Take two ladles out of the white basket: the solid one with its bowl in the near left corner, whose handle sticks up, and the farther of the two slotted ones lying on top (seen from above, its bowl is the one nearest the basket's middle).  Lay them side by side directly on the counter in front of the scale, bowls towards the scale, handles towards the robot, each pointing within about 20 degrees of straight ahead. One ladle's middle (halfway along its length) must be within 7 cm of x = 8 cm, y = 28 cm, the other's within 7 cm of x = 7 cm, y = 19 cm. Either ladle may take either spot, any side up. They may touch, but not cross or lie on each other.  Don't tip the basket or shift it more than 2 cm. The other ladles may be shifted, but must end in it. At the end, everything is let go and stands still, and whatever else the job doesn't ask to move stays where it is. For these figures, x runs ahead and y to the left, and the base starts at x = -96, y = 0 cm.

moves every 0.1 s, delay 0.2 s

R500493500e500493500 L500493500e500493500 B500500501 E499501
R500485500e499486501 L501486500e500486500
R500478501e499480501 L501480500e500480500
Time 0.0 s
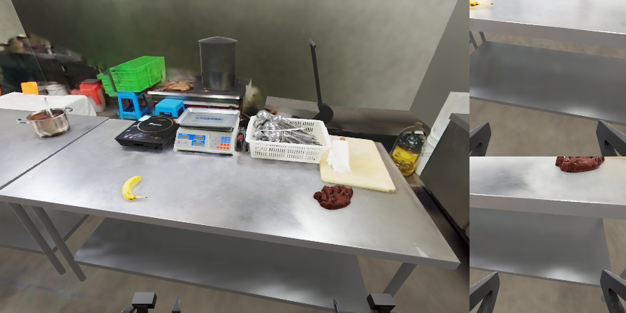C533 R576658326500537593600502499090e569645167 L453659327499537593600500501089e459646168 E500533

R500476501e500478501 L501477500e500478500
R500476500e500477500 L501477500e499477500
R500476500e500477500 L501477500e499477500
R500476500e500477500 L501477500e500477500
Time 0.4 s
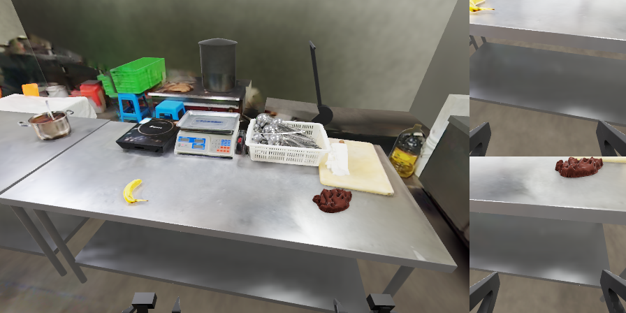C534 R574659324501537593600502498090e566647166 L450660326500537593600500500089e456648167 E500533

R500476500e500477501 L501477500e500477500
R500476500e499477500 L501477500e500477500
R500476500e499477501 L501477500e500477500
R500475501e500477501 L501477500e500477500
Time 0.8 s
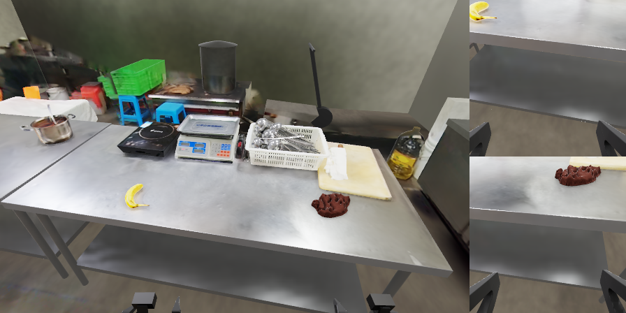C533 R577658326499537593600502500090e572646167 L454659326498537593600500502089e462647167 E500533

R500476501e500477501 L501477500e500477500
R500476501e500477501 L501477500e500477500
R500476500e500477500 L501477500e500477500
R500476500e500477500 L501477500e500477500
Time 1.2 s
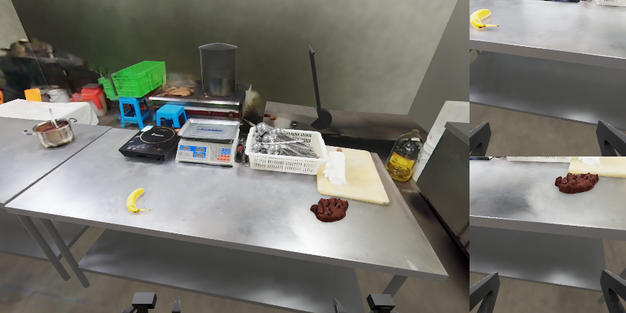C533 R576661324500537593600502499090e569648166 L453662325499537593600500501089e460649166 E500533

R499476500e499477500 L501477500e500477500
R500476500e499477500 L500477500e500477500
R500478500e500479500 L500479500e500479500
R500485500e500486501 L500486500e500486500
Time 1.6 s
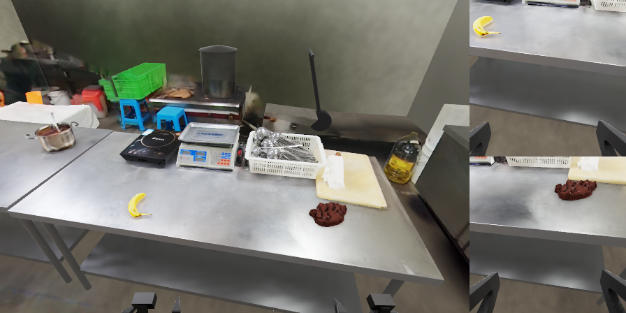C533 R579660325500537593600502499090e572648166 L455661326499537593600500501089e462649167 E500533

R500491501e500493501 L500493500e500493500
R500496501e500497501 L500497500e500497500
R500498500e500499501 Le500499500
R500498500e499499500 Le500499500
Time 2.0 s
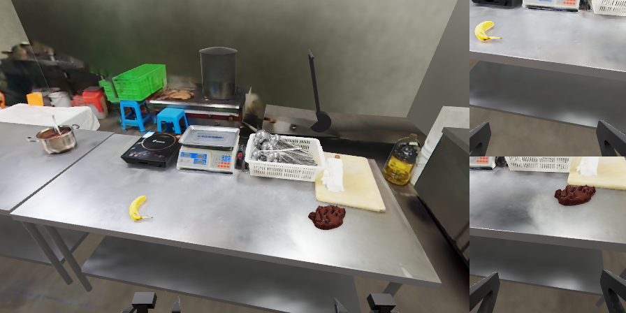C533 R575661325500537593600502499090e568649167 L451662326499537593600500501089e459650167 E500533

R500498500
R500498500
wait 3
B505498504
B509497509
B514495512
B517494513
B519493515
B519493515
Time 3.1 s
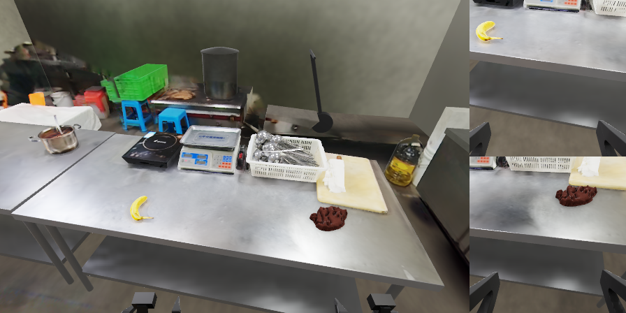C533 R575661327500537593600502500090e569649168 L451662326498537593600500502089e459650167 E500533

B519493515
B519493514
B519493514
B519493514
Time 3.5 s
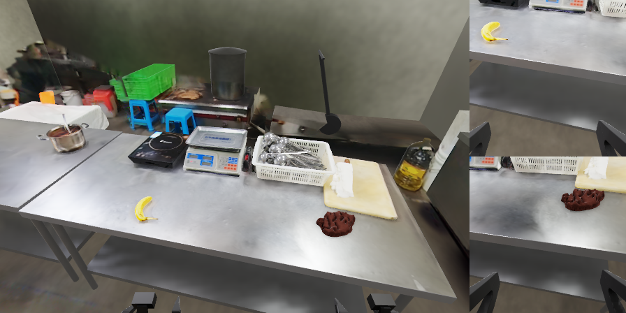C533 R577659326500537593600502500090e572647167 L453660326498537593600500502089e462647167 E500533

B519493514
B519493515
B519493514
B519493514
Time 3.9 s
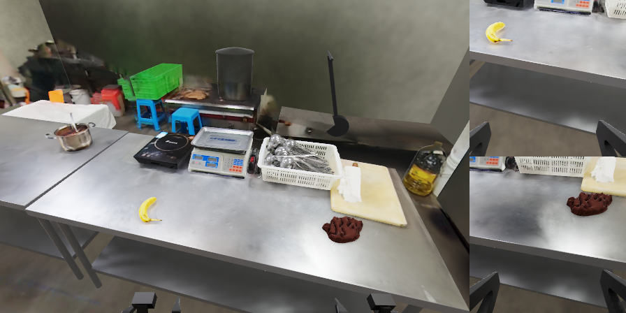C533 R577660328499537593600502500090e572648169 L453661328498537593600500502089e462649169 E500533

B519493514
B519493515
B519493515
B519493515
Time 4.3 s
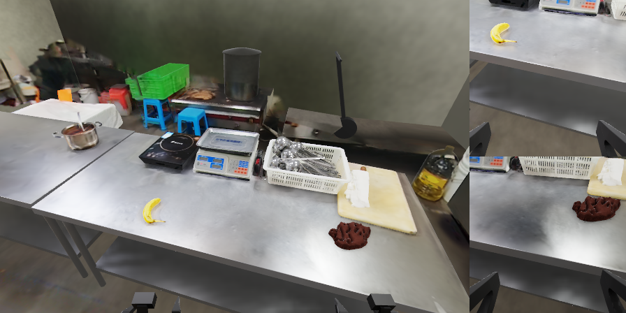C533 R576661326499537593600502500090e571649167 L453662326498537593600500502089e461650167 E500533

B519494514
B519494514
B519493514
B519493514
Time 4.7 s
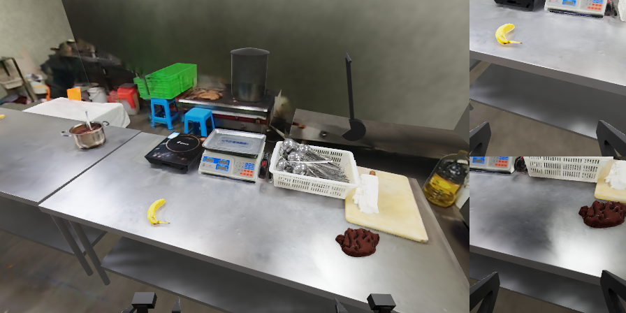C533 R573661328502537593600502497090e563649170 L450662332501537593600500499089e454650172 E500533

B519493515
B519493515
B519493515
B519493514
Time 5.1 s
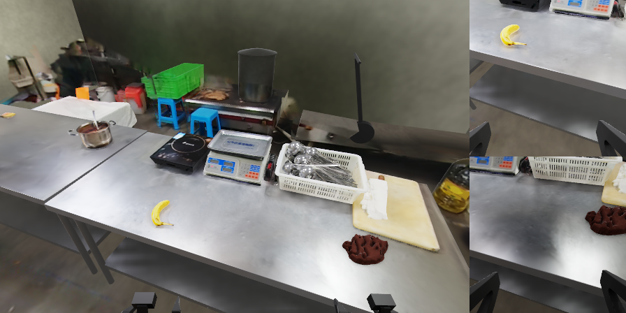C533 R576660325499537593600502500090e571648166 L452661324498537593600500502089e461649165 E500533

B519493514
B519493514
B519493514
B519493514
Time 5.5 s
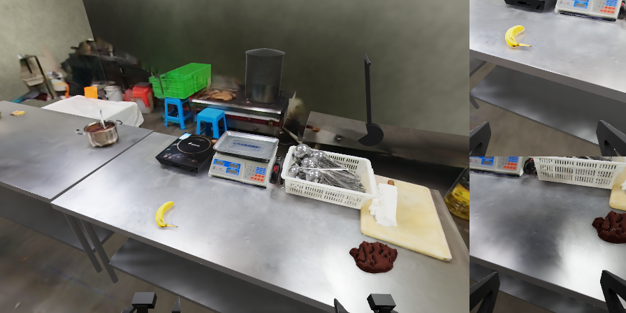C533 R574660325501537593600502498090e566648167 L450661327500537593600500500089e456649168 E500533

B519493515
B519493515
B519493515
B519493514
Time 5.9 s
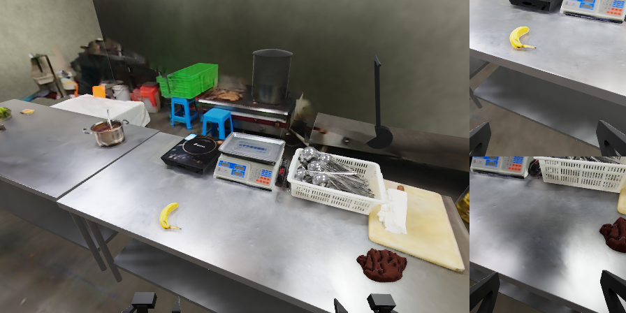C533 R577657326500537593600502500090e571645167 L453658326499537593600500502089e461646167 E500533

B519493514
B519493514
B519493514
B519493514
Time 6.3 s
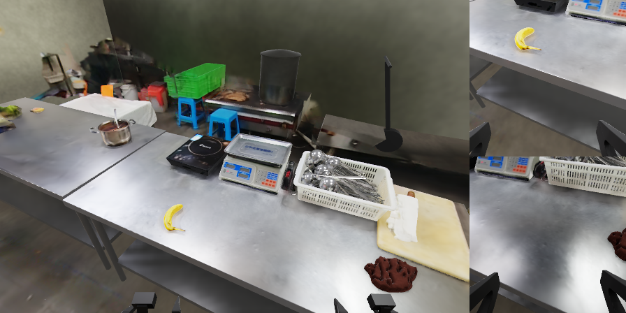C533 R578659326500537593600502499090e571647167 L455660327499537593600500501089e462647168 E500533

B519493514
B519493514
B519493515
B519493515
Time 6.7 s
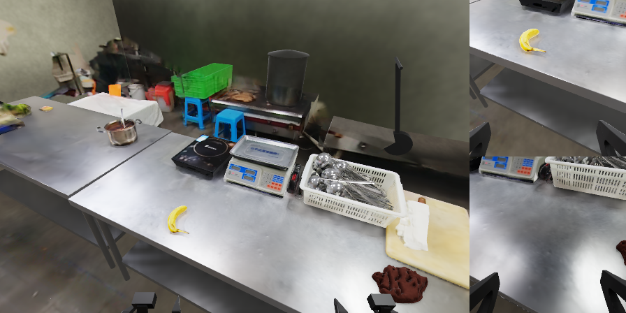C533 R573657326500537593600502499090e566645167 L450658327499537593600500501089e457645168 E500533

B518493515
B518493514
B518493514
B519493514
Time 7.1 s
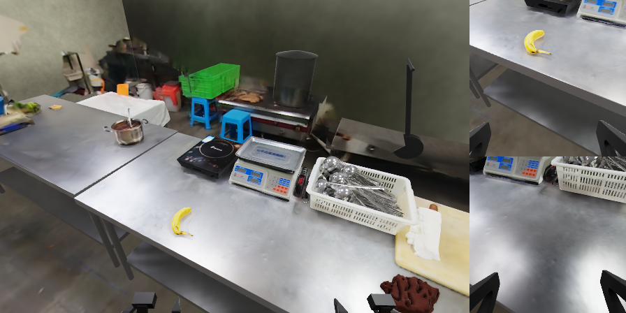C533 R574658324502537593600502497090e564646166 L450659327501537593600500499089e454647168 E500533

B519493514
B519493514
B519493515
B519493515
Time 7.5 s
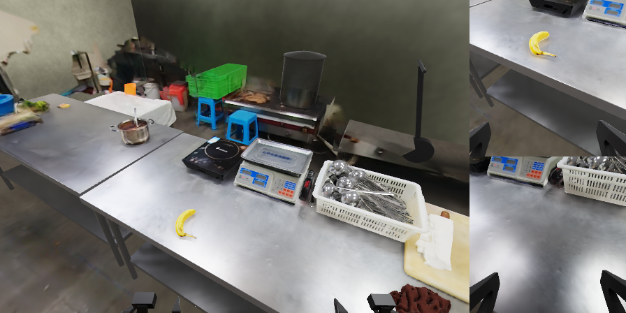C534 R575661323500537593600502499090e568649165 L451662324499537593600500501089e458649165 E500533

B519493515
B519493514
B519494514
B519494514
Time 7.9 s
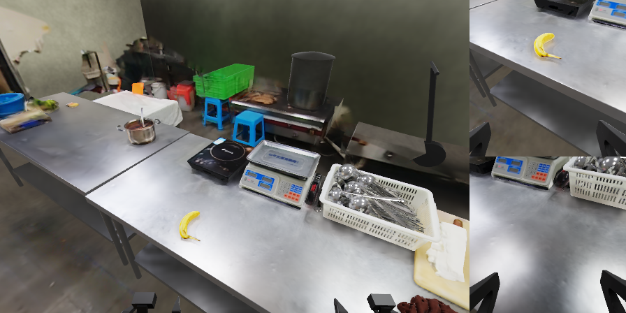C533 R576654326499537593600502500090e571642167 L453655326498537593600500502089e461642167 E500533

B519494514
B519494515
B519495515
B520495514
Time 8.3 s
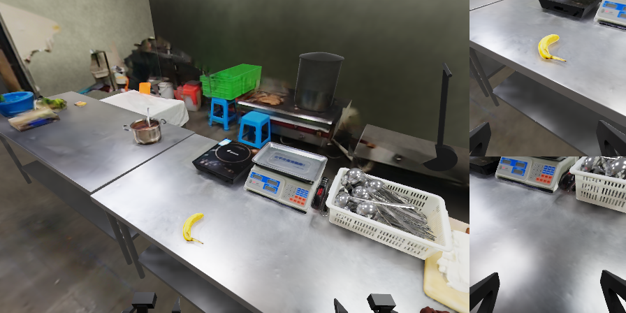C533 R571662328501537593600502498090e563650169 L447663329500537593600500500089e453650170 E500533

B520495514
B520495514
B520494514
B519494515
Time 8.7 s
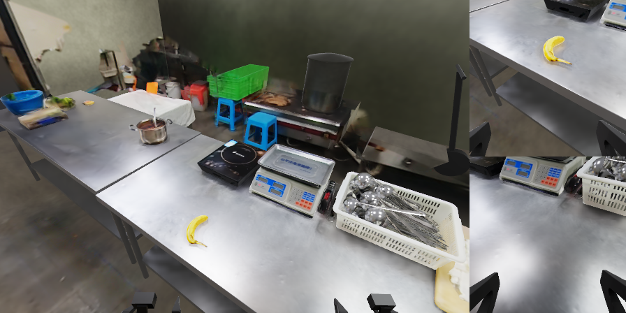C533 R577662328500537593600502499090e570650170 L453663329499537593600500501089e461651170 E500533

B519494515
B519495514
B519495514
B520495514
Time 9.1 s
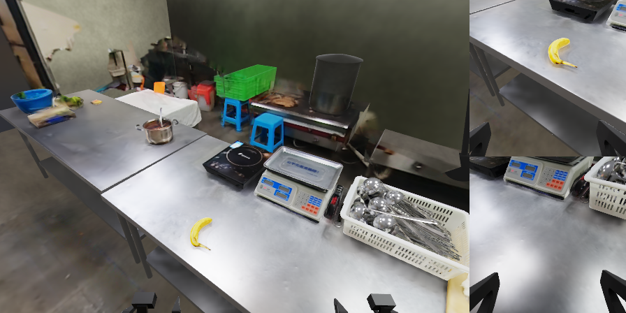C533 R578659328499537593600502500090e572647169 L454660327498537593600500502089e462647169 E500533

B520495515
B520494515
B520494515
B519494514
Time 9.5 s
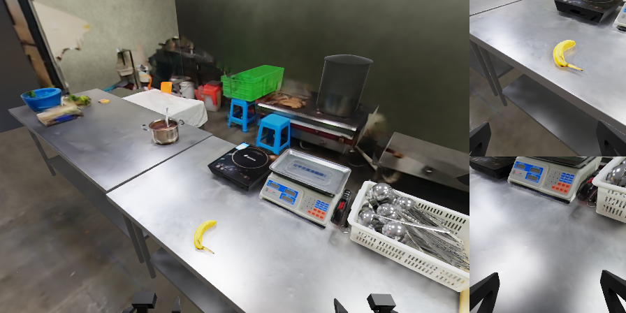C533 R578658326500537593600502499090e571646167 L455659327499537593600500501089e461647168 E500533

B519494514
B519495514
B519495514
B520495514
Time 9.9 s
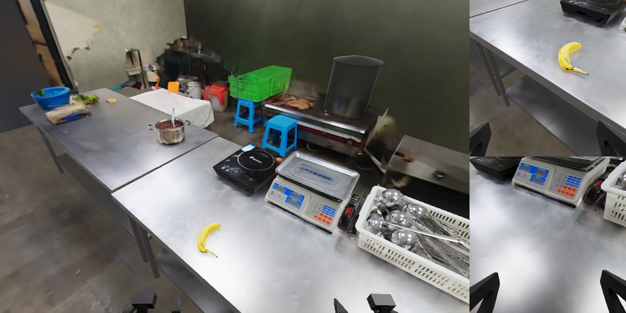C534 R577660325500537593600502499090e570648166 L453661325499537593600500501089e461648166 E500533

B520495514
B520494515
B520494515
B519494515
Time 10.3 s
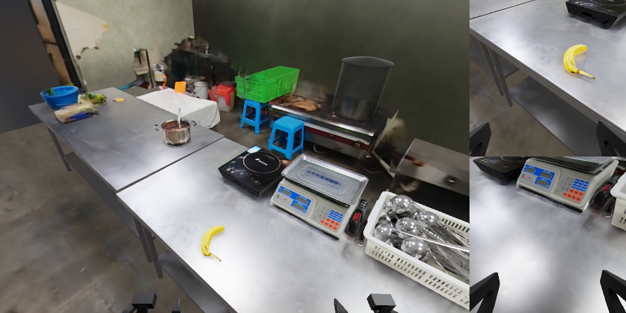C533 R574655326500537593600502499090e568643167 L451656327499537593600500501089e458644168 E500533

B519494514
B519495514
B519495514
B520495514
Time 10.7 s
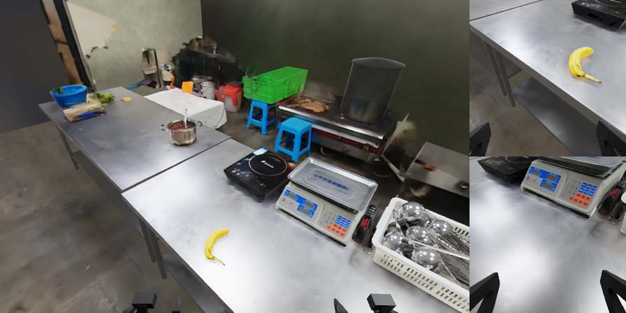C533 R576659327500537593600502500090e570647168 L452660327498537593600500502089e461648168 E500533

B520494514
B520494514
B520494515
B519494515
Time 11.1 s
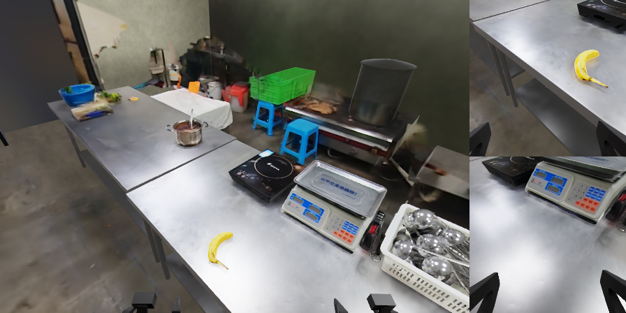C533 R577659326500537593600502499090e570647167 L453660327499537593600500501089e460648168 E500533

B519494515
B519494514
B519495514
B520495514
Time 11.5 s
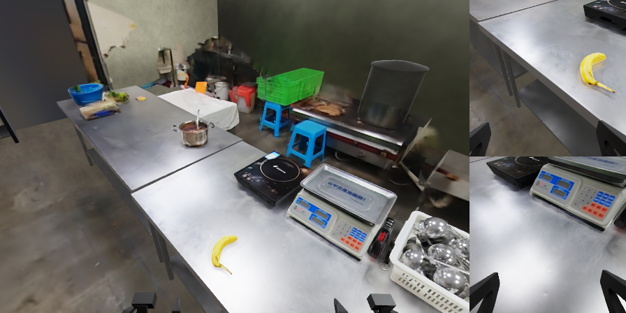C532 R578655329500537593600502500090e572643170 L454656329498537593600500502089e463644170 E500533

B520495514
B520494515
B520494514
B519494515
